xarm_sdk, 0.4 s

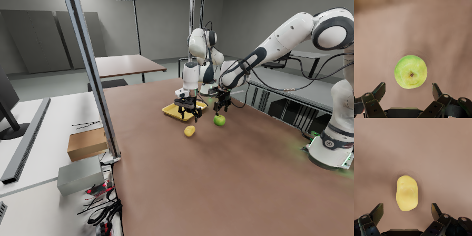R 513 -11 100, 0 1 -100, 56 -83 0, 84. L 261 3 96, -1 1 -100, -98 -21 1, 84. Camera 964 732 624, -38 -78 -50, -90 44 -1
right.set_servo_cartesian([512.9, -11.3, 99.8, -179.8, -0.3, 34.1])
right.set_gripper_position(850)
left.set_servo_cartesian([260.8, 3.5, 96.1, 179.6, 0.8, -78.1])
left.set_gripper_position(850)

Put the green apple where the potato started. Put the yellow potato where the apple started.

right.set_servo_cartesian([515.2, -0.6, 88.3, -180.1, 0.2, 35.6])
left.set_servo_cartesian([266.8, -9.3, 96.3, 180.4, 0.1, -79.6])
